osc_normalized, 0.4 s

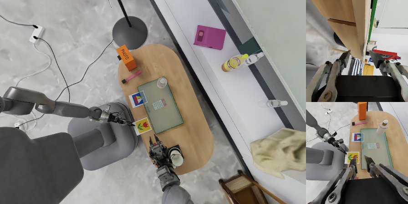R 351 -90 232, -7 60 -80, 99 11 0, 25. L 223 -3 -10, 74 -63 -25, 20 -14 97, 59. Camera 411 54 841, 2 6 -100, 93 -37 0

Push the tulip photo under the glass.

[0.000, 0.000, 0.000, 0.000, 0.000, 0.000, 0.41, 0.022, -0.078, -0.031, 0.277, 0.299, -0.004, -0.36]
